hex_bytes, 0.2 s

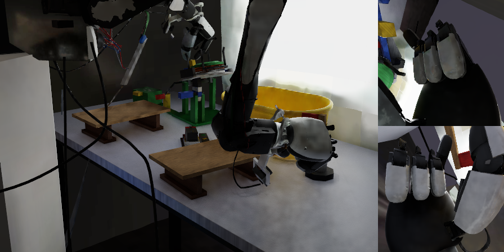R 244 363 950, 16 29 94, -99 4 15, 32, tips 33 103 75, 35 46 80, 22 77 10, 38 76 -3, 52 74 -17. L 9 250 1585, 4 99 -16, 64 10 76, 36, tips 32 -100 75, 33 -37 77, 21 -71 12, 36 -70 -1, 51 -70 -13. Camera 438, 0 30 95, 100 0 0

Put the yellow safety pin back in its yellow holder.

8008008008008008009908008008008008008008008008008008008008008008007FC7FD85F7F98048038CB800800800800800800800800800800800800800800800
